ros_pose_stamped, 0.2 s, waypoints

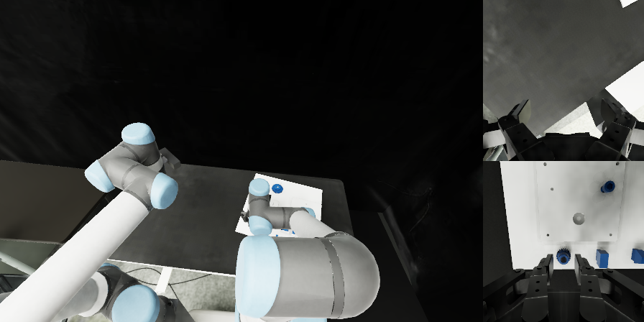R 360 -109 55, 0 0 -100, -27 -96 0, 27. L 336 247 307, 3 0 -100, -68 -74 -2, 85. Camera -127 -43 964, 70 1 -71, 3 -100 3
right_pose: {position: {x: 0.3602, y: -0.1094, z: 0.0554}, orientation: {x: 0.991, y: -0.136, z: 0.000, w: 0.002}}
right_gripper: {position: 0.0274}
left_pose: {position: {x: 0.3355, y: 0.2465, z: 0.3067}, orientation: {x: -0.932, y: 0.363, z: -0.012, w: 0.006}}
left_gripper: {position: 0.0849}

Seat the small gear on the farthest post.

right_pose: {position: {x: 0.3600, y: -0.1094, z: 0.0554}, orientation: {x: 0.991, y: -0.136, z: 0.000, w: 0.001}}
right_gripper: {position: 0.0275}
left_pose: {position: {x: 0.3355, y: 0.2465, z: 0.3066}, orientation: {x: -0.932, y: 0.363, z: -0.012, w: 0.006}}
